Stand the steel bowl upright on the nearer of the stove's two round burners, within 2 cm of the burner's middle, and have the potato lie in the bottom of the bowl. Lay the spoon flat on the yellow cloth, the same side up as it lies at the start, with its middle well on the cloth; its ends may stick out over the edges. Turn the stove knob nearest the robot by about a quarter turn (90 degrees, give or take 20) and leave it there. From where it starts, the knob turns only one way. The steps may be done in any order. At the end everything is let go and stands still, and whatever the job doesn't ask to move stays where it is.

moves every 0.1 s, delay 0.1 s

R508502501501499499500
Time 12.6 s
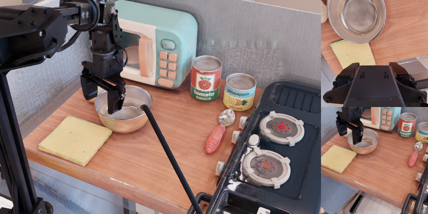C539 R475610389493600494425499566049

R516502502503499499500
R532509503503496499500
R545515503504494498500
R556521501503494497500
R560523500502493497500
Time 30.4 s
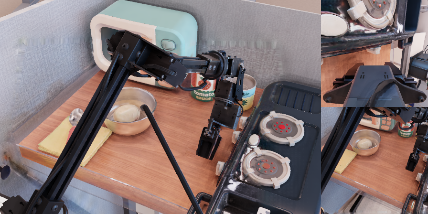C539 R521629374471568433529573562034

R501498501
R501498501
hold
hold
hold
R501504496
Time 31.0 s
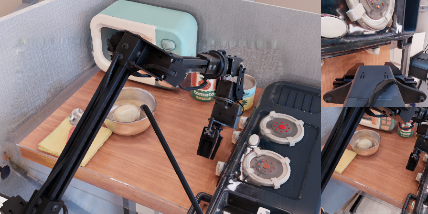C539 R521629374471568433531573561034

R502509491501501500500
R505509490
R508507489501500501500
R510503492
R511501494
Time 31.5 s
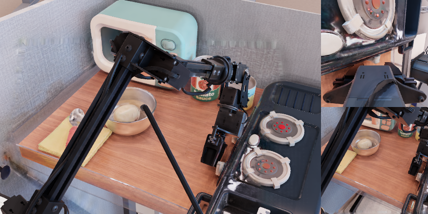C539 R523631371471568433532573560034

R507502497
R503502499
R501502500501499501466
R501501499501500501466
R501501499500500501474
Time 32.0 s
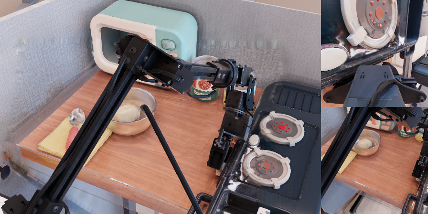C539 R525632370471569433532572561026

R501501500500500501474
R500500500501500501474
R500501499
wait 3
R500499500507500497490
R499498501513501493490
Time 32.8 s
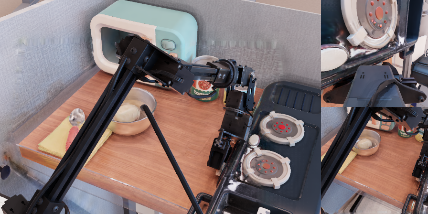C539 R525632370471569434532572561026

R498500500524501488490
R499500500532500483490
R499500500535500481490
R499497500535501481490
R499497500532501482490
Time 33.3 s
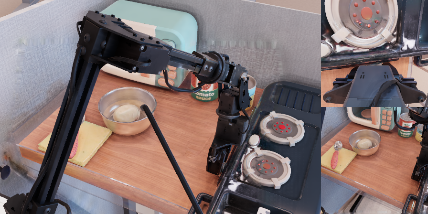C539 R525632371492597477543525587026

R500497500529501484490
R499498500525501486490
R500498499522502487490
R500499499522501488490
R499500499521501489490
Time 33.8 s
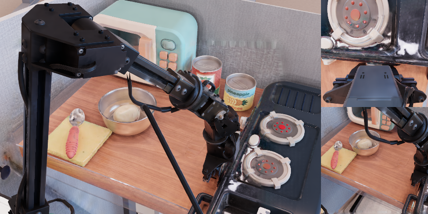C539 R526632371516595526542470586026

R499499499517502490490
R499500499513502492490
R499500499507501496490
hold
R498501500500501501514
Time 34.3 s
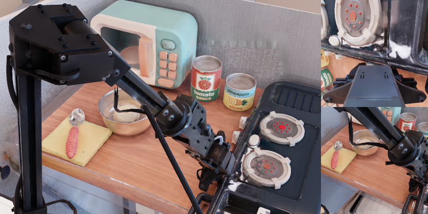C539 R526632371527583548537445575026

R498501500500501501510
R499501500500501500508
R499500501
hold
hold
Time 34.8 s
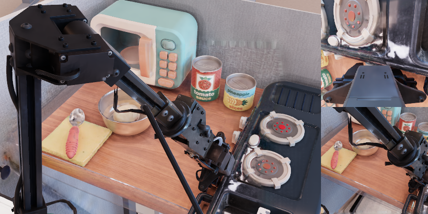C539 R526632371528583548537445575036

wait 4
R494500504
R487500508
R477497513498497502500
R471494515495494503500
R463486522491489502491
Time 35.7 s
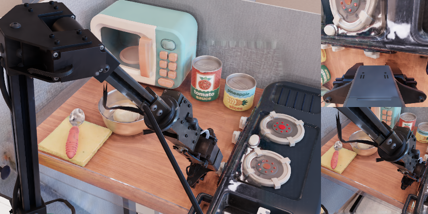C539 R519632373525585546538448576036

R473487517493491501491
R465482523491488501495
R453478528488487504500
R444473535488483504500
R448483531489484505500
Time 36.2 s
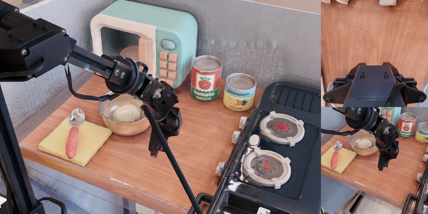C539 R500624383514594532528465590027

R452493527489485505500
R466501519491489504500
R478507513494493502500
R490506505497498501500
R497502501
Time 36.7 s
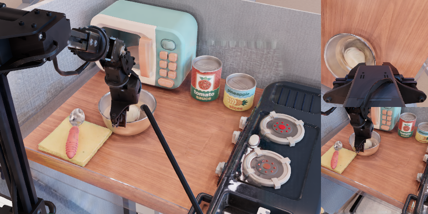C539 R482621393503597522513478597027

hold
hold
R502506502
R503510504500500498500
R502515504
R501518503
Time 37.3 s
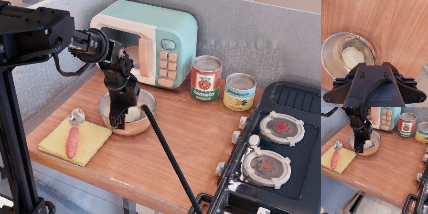C539 R482624394503598522513478597027

R499518501
R499516500
R499509500498500500472
R499504500499500500472
R499502499499499500486
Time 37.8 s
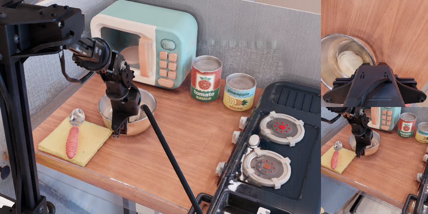C539 R482630395504598521513478597010

R500501500499499500494
R500501500499499500494
R500502499499500500494
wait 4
R504491498500502500494
R508480496501504500494
R522470484500511500494
R537462476501518500494
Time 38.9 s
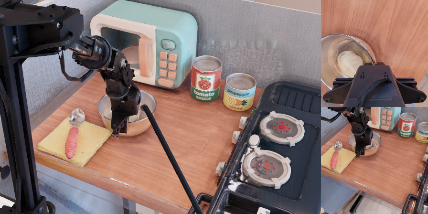C539 R483628393503598518515482597006

R551466469503524499494
R557473464503527499494
R559476459502529499494
R560476458502529498494
R558480459501528498494
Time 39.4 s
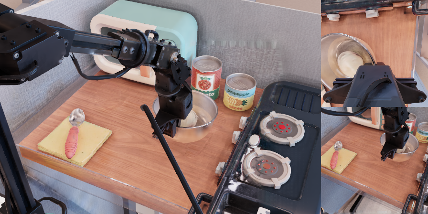C539 R508615376509598515553483583006

R556484460501527499494
R548495467502523498494
R540506473502519498494
R528512481502513498494
R521513486502510498494
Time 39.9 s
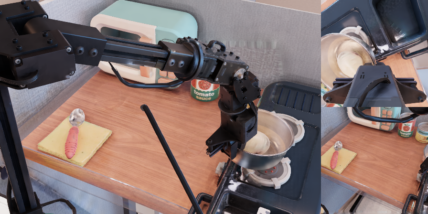C539 R530613361515598511579481559006

R510512491501506499494
R503511495501504500494
R501504498
R501501498
R500500498500502500521
